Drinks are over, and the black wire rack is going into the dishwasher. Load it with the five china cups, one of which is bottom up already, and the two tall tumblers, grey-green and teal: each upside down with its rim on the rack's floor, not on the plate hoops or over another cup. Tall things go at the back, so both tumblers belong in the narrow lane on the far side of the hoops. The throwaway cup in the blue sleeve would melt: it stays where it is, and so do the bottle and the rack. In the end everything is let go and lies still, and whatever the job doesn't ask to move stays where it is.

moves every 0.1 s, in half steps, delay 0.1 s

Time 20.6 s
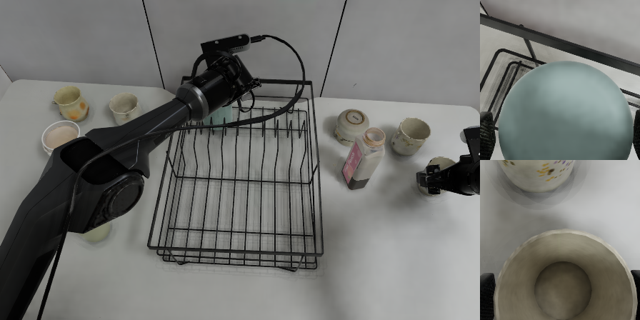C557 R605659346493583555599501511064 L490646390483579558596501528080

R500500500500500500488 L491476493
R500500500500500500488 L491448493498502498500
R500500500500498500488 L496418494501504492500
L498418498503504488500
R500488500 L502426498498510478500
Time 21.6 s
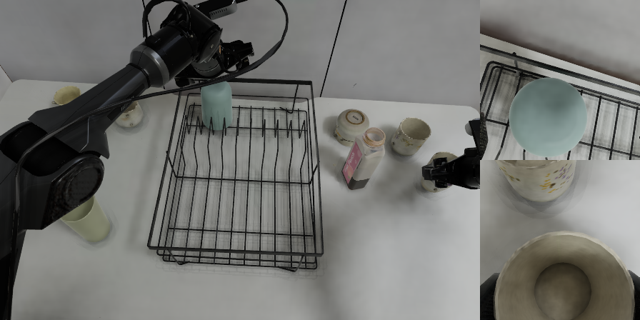C557 R604652348488583554599508510065 L491626389512583554596476515089

R460420533497516546490 L533456489495526454500
R457422537496516548490 L533454489495526454500
R466444527497512534490 L525466492497518466500
R462450529497510534490 L525466492497516466500
R452454534495510536490 L525464488497518464500
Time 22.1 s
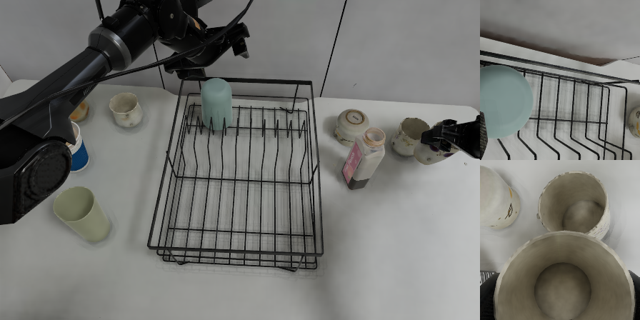C557 R599640354473579555595532500065 L496620387539579547588454505089

R458460529494508533490 L523468490500516468500
R450456534493508537490 L521462490499516466500
R445454540493510541490 L523458490499516462500
R450462534495508535490 L521464490500514468500
R442462532493510537490 L521462488499514466500
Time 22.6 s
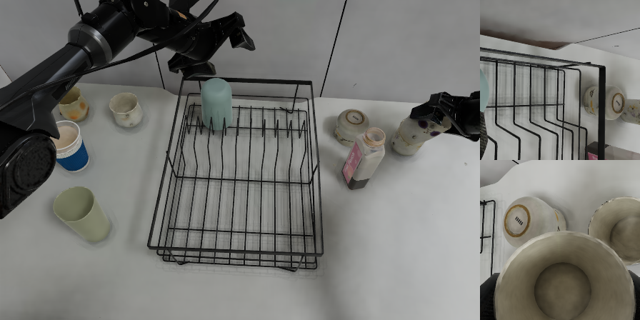C557 R591633362460574554585551492065 L500615386560569540576435498089

R434460535493510541490 L523460484499518464500
R446466530495508535490 L519466487500514470500
R438464529493508539490 L519466485499516466500
R430460527491510543490 L523466480499518462500
R441466520493508535490 L519472483500516468500
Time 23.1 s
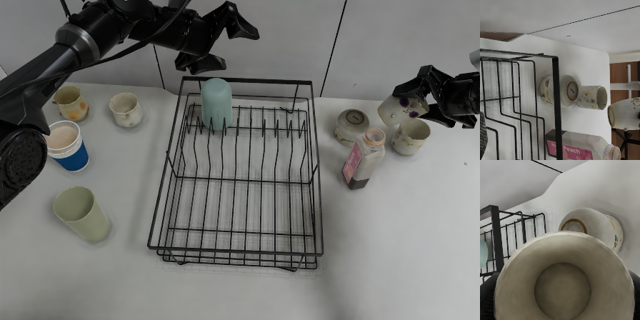C557 R580627369447566553570570482065 L504609384578553533558419491089

R433464521491508537490 L519472483499516466500
R427462521491508541490 L519474481497518462500
R441466516493506535490 L515482483498516468500
R435464517491506539490 L515484483497516466500
R429460519489506543490 L517482483499518460500
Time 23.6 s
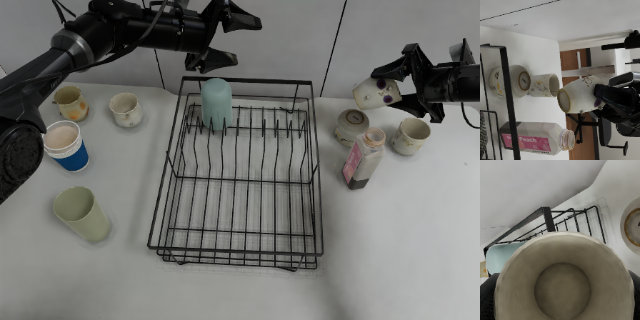C557 R568622373437557553552581474065 L507604382590535526539409487089

R441464514493506535490 L513484485500514468500
R433460515491504537490 L513486489500512468500
R427456517491506541490 L516488493500512468500
R443462514493504535490 L514490493498510474500
R437460515491504539490 L524494500499508484500
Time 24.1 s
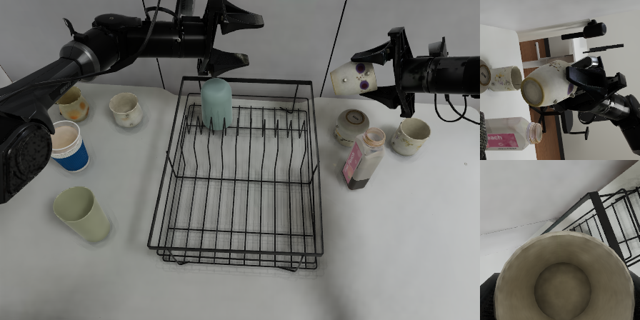C557 R555618377428546553531589465065 L510603380597516518519403486089

R431456517489506541490 L537492507501506492500
R445460514491506535490 L533488506502504494500
R437458515491504537490 L524490500
R441456518491506537490 L512494497
R447460518493506535490 L506496500
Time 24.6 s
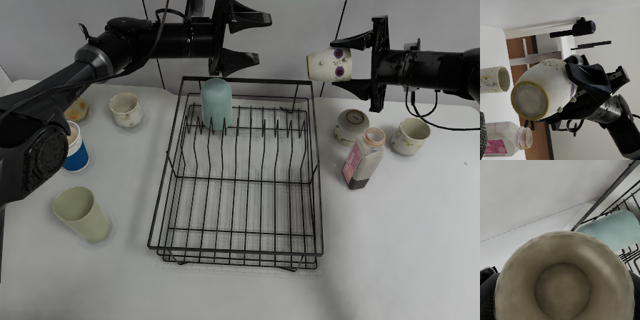C557 R545614379422535552512590458065 L514603382598514517516402486089

R451462516492506531490 L504496500
R459464515494506529490 L504496500
R467466513494506525490 L502496500
R473468512496506522490 L502496500
R477470510497504518490 L502496500
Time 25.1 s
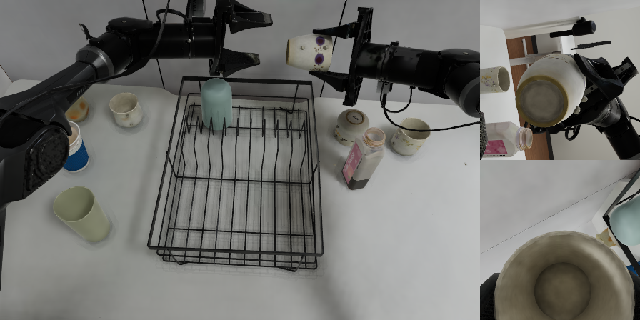C557 R536610382419525553496588452065 L514603382598514517516402486089

R484474507499502514490 L502496498
R486476507499502514490 L502496498
R486476507499502514490
R482476507499502514490
R481474507499502514490
